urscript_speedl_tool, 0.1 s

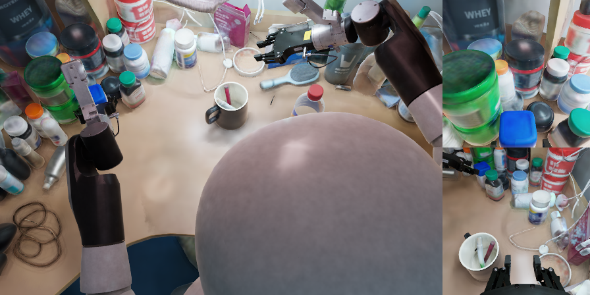R 101 786 622, -84 53 16, 19 0 98, 33. L -320 870 518, -32 59 74, 91 -1 41, 67. Camera 968, 0 91 42, 100 0 0

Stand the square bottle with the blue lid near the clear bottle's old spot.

speedl(in_tool([0.000, 0.000, 0.000, 0.00, 0.00, 0.00]), a=5) # right
rq_move(128) # right
speedl(in_tool([0.011, -0.007, 0.100, 0.00, 0.00, 0.00]), a=5) # left
rq_move(7) # left
